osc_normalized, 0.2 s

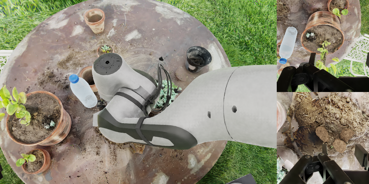R 464 30 132, -2 3 -100, 37 93 2, 55. L 344 366 389, 48 -1 -88, -2 100 -2, 89. Camera 220 34 841, 39 -14 -91, -34 -94 0

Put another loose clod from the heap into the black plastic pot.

[-0.019, 0.054, -0.034, -0.009, -0.005, 0.012, -0.22, 0.000, 0.000, 0.000, 0.000, 0.000, 0.000, -1.00]
